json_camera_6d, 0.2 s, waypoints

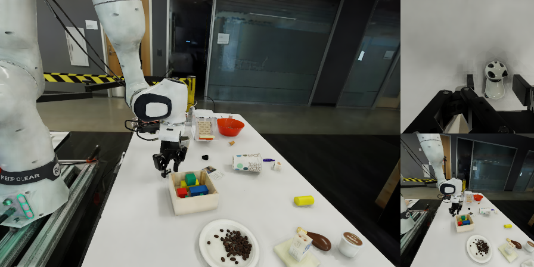R -117 148 743, -11 91 39, 70 -21 68, 53. Camera 463, 9 -91 -40
{"arm": {"position": [-0.117, 0.148, 0.743], "rotation": [-0.702, -0.352, 0.619, 0.703, -0.206, 0.680], "gripper": 0.053}}

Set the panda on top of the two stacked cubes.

{"arm": {"position": [-0.115, 0.148, 0.745], "rotation": [-0.696, -0.350, 0.628, 0.712, -0.220, 0.667], "gripper": 0.054}}
